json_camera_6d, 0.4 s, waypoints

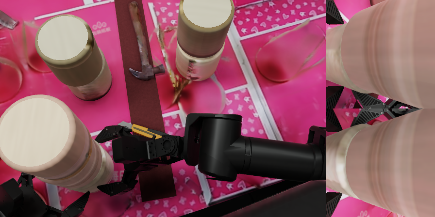R -172 143 806, -81 28 52, -13 -94 31, 108. L -212 163 800, 58 -37 73, 71 67 -22, 108. Camera 870, 0 -31 -95
{"right": {"position": [-0.172, 0.143, 0.806], "rotation": [-0.578, -0.179, -0.796, -0.132, -0.942, 0.308], "gripper": 0.108}, "left": {"position": [-0.212, 0.163, 0.800], "rotation": [0.408, -0.640, -0.651, 0.706, 0.674, -0.219], "gripper": 0.108}}

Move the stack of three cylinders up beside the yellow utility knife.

{"right": {"position": [-0.182, 0.146, 0.784], "rotation": [-0.560, -0.181, -0.808, -0.145, -0.939, 0.311], "gripper": 0.093}, "left": {"position": [-0.203, 0.154, 0.785], "rotation": [0.397, -0.628, -0.669, 0.704, 0.677, -0.217], "gripper": 0.093}}
